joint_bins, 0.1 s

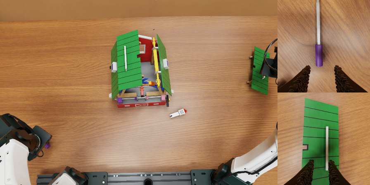R joints -33 118 82 -24 -5 -16, 423 -518 81, 46 -21 -86, -30 -95 8, 21. L joints 45 70 32 -40 -3 -10, 146 406 57, 13 18 -98, 81 -58 0, 37. Camera 67 33 789, 35 0 -94, -2 -100 0

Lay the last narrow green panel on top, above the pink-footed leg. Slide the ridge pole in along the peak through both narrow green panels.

128 128 128 128 128 128 51 129 128 127 129 128 128 97
